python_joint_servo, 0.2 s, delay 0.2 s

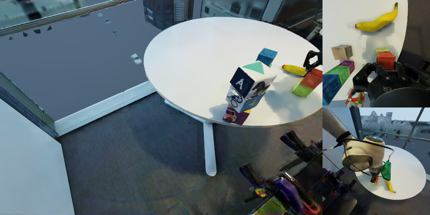R joints -44 23 3 -132 -3 155 -144, 395 -341 86, 0 0 -100, -96 -28 0, 49. Camera 275 413 539, 56 -27 -78, -50 -86 -6
arm.servo_j([-0.776, 0.408, 0.057, -2.309, -0.051, 2.705, -2.516])
arm.gripper.move(0.049)

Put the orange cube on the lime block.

arm.servo_j([-0.776, 0.414, 0.057, -2.301, -0.050, 2.705, -2.517])
arm.gripper.move(0.008)
